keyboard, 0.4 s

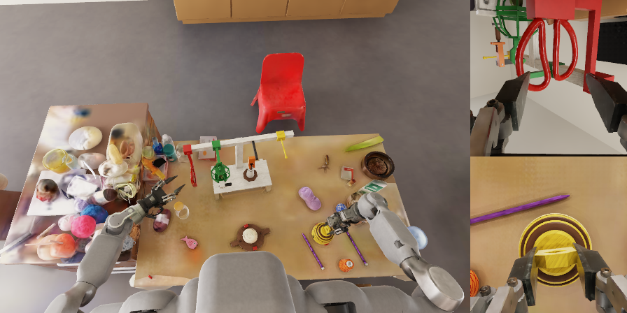R 422 1330 297, -33 94 -11, -29 1 96, 36. L -255 1136 466, 73 13 67, -67 -2 74, 53. Camera 1451, -1 89 46, 100 1 0

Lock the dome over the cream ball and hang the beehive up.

R> a45 r26 s3 q5 x36 L> a5 r1 s42 k7 q2 x8
